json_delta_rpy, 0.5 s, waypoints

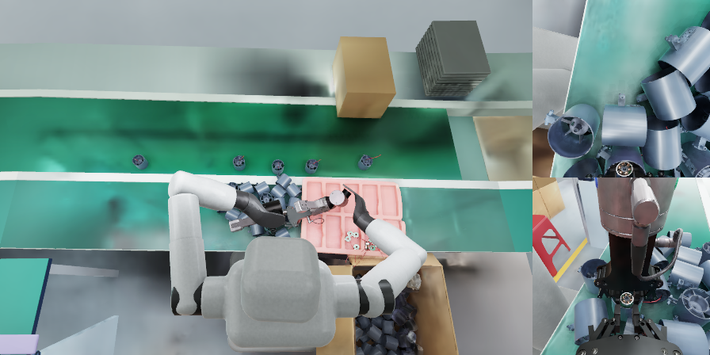R 278 -27 74, -25 87 -42, 96 27 -1, 15. L 268 17 44, -1 1 -100, 96 26 -1, 23. Camera 32 29 1347, 32 0 -95, 0 -100 -1

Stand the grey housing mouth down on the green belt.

{"right": {"position": {"x": 21.3, "y": -39.2, "z": 31.7}, "rotation": {"roll": 4.5, "pitch": 12.7, "yaw": -8.4}, "grip": 1.00}, "left": {"position": {"x": 1.9, "y": -0.4, "z": 61.3}, "rotation": {"roll": -9.1, "pitch": 3.9, "yaw": 5.6}, "grip": 0.00}}
